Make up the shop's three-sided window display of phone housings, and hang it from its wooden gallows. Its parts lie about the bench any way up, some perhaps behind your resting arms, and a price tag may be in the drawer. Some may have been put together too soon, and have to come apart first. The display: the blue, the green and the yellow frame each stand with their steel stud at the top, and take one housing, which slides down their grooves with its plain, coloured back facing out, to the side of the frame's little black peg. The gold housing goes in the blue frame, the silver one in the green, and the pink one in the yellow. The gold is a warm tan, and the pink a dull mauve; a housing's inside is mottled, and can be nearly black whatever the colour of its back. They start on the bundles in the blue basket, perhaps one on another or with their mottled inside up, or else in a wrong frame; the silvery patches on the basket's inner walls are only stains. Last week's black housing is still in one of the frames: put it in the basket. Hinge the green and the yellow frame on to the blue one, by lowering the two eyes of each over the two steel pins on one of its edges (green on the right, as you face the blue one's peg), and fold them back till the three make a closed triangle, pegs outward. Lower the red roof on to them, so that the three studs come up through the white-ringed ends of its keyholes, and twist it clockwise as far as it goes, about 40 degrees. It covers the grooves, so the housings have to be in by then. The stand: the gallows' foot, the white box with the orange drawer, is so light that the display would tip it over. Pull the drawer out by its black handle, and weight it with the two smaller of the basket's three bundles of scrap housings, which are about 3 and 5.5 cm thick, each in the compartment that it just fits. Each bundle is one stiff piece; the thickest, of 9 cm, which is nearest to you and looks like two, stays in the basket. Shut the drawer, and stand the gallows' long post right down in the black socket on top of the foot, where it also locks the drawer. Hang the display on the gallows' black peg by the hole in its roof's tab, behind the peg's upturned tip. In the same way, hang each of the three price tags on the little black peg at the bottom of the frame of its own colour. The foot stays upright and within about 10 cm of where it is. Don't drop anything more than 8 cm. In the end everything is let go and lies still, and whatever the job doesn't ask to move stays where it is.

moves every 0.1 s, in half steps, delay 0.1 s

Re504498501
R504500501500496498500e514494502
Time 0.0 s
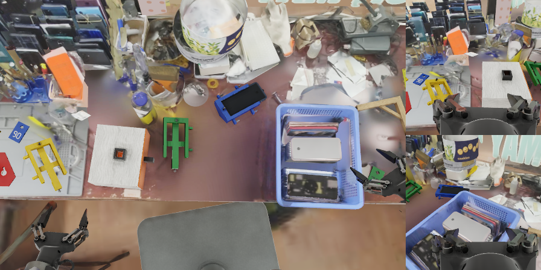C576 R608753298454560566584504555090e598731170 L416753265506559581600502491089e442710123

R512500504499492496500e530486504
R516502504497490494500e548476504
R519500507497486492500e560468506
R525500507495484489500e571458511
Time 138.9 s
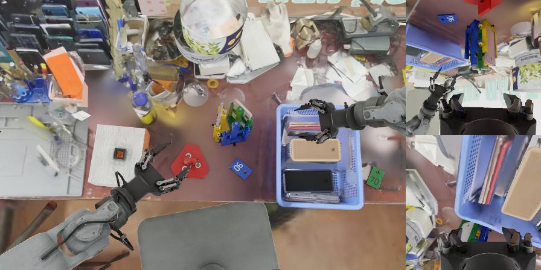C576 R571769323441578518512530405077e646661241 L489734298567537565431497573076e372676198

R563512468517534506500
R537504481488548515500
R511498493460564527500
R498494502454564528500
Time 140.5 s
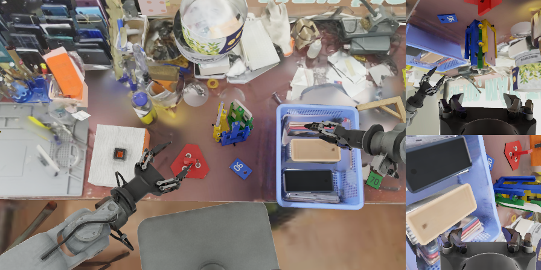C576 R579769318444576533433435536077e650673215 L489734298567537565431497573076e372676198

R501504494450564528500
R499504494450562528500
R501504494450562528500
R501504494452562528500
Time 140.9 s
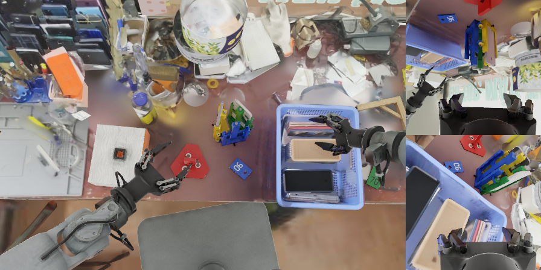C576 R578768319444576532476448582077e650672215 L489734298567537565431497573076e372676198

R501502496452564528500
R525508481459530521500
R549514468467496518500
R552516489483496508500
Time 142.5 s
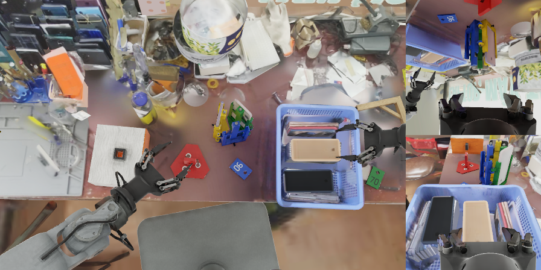C576 R596772311426568504506500600077e648664234 L489734298567537565431497573076e372676198

R513508492494498501500
R513510492494498499500
R507506493
R505504495
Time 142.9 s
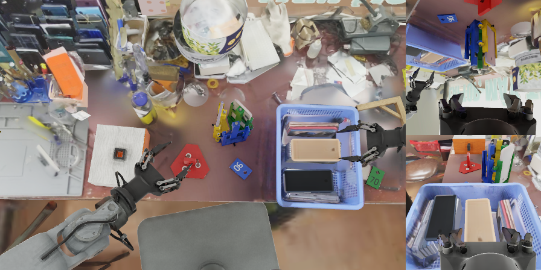C576 R598772310426567502505502600077e647663237 L489734298567537565431497573076e372676198

R503504494
R502504496
R502504496
R502504496
R503504494
R503504494
R502504496
R502502496
R502502496
R502502498
R502502498
R502502498
R502502496
R502502496
R502522498500498500500
R502536498
R503544492498496498500
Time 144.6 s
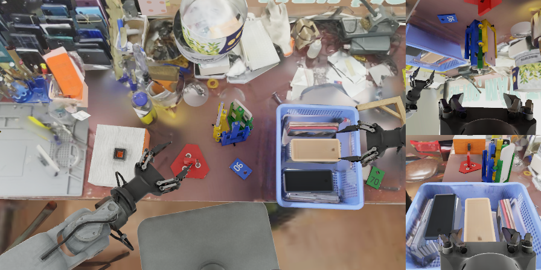C576 R598774310425566502504502600077e647663240 L489734298567537565431497573076e372676198

R503536494
R503530494
R503520494498498498500
R502516496
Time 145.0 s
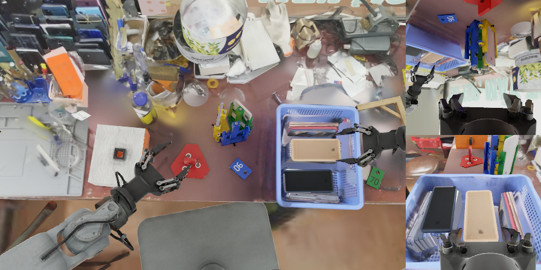C576 R598780310425567500502502600077e644662247 L489734298567537565431497573076e372676198

R502514500e500512502
R502514498e500514498
R502512496
R503514494
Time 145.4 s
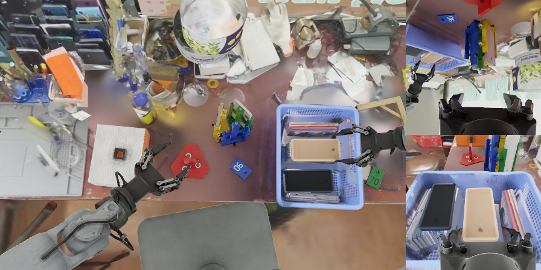C576 R598783310426567500502502600077e643664249 L489734298567537565431497573076e372676198

R502512500
R500508502
R500504500
R500502500e503506494
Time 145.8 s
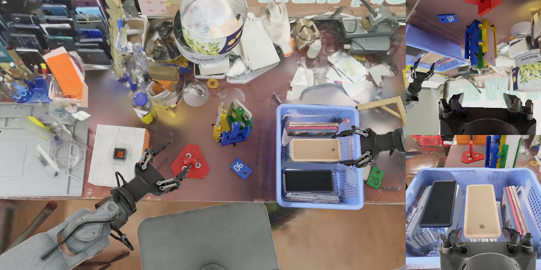C576 R598785309426567500502503600077e643665250 L489734298567537565431497573076e372676198

R500502500500500500491
R502502498500500500491
R504502497500500500482
R504500499500500500482
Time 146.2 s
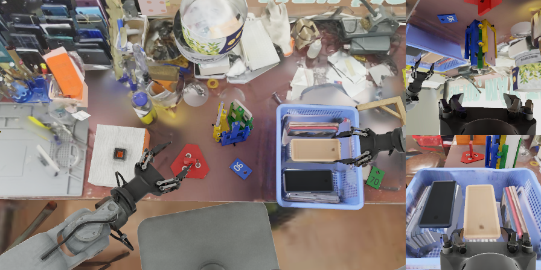C576 R598785309426567500502502600069e643665249 L489734298567537565431497573076e372676198

R502500498500500500482
R502500500500500500491
R502500500500500500491
R502500500500500500491
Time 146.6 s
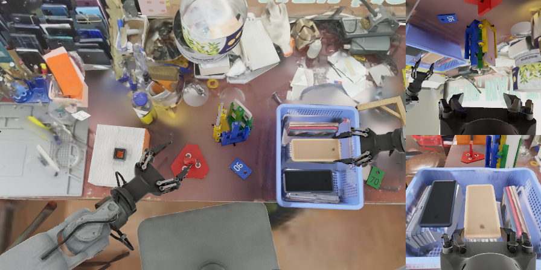C576 R598785309426567500502502600068e643665249 L489734298567537565431497573076e372676198

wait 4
R500478500
R500458500
R495428507
R491412509
